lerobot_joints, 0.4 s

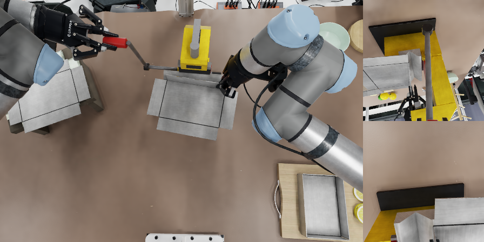R joints 49 -49 85 -73 131 165, 584 -121 182, 2 33 -95, -98 20 4, 3. L joints -64 -136 -81 2 -211 -19, 656 172 318, -3 -88 -48, 98 -12 17, 28. Camera 318 -35 833, 23 5 -97, 0 -100 -5
{"right_j1.pos": 48.9, "right_j2.pos": -48.7, "right_j3.pos": 85.4, "right_j4.pos": -73.1, "right_j5.pos": 131.2, "right_j6.pos": 164.9, "right_grip.pos": 3, "left_j1.pos": -64.1, "left_j2.pos": -136.2, "left_j3.pos": -81.4, "left_j4.pos": 2.2, "left_j5.pos": -210.9, "left_j6.pos": -19.0, "left_grip.pos": 32}

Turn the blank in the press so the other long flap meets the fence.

{"right_j1.pos": 35.9, "right_j2.pos": -60.4, "right_j3.pos": 109.1, "right_j4.pos": -80.6, "right_j5.pos": 107.4, "right_j6.pos": 209.7, "right_grip.pos": 0, "left_j1.pos": -64.1, "left_j2.pos": -136.2, "left_j3.pos": -81.4, "left_j4.pos": 2.2, "left_j5.pos": -210.9, "left_j6.pos": -19.0, "left_grip.pos": 32}
